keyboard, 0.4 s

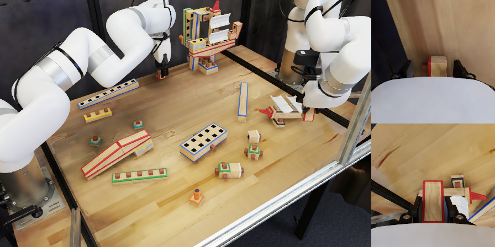R 394 568 761, 3 87 50, -100 1 5, 31. L -101 668 1167, 0 100 0, 37 0 -93, 68. Camera 700, 0 64 77, 100 0 0

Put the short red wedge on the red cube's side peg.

R> x31 L> f15 x39
